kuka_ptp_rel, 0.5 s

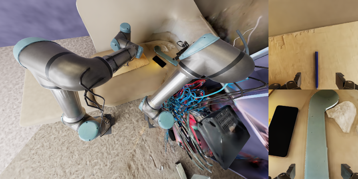R joints 42 -56 87 -119 -68 86, 622 -581 69, 26 27 -93, 72 -69 0, 87. L joints 55 -57 85 -117 -90 -42, 629 -34 76, -1 0 -100, -12 99 1, 69. Camera 76 -7 752, 29 -9 -95, -12 -99 6

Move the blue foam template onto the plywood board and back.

R: PTP_REL {A1 -0.02, A2 -0.88, A3 -1.10, A4 2.00, A5 -0.01, A6 -0.02}
R: GRIP(87.2)
L: PTP_REL {A1 0.03, A2 -0.71, A3 -1.30, A4 2.14, A5 0.01, A6 0.03}
L: GRIP(87.4)
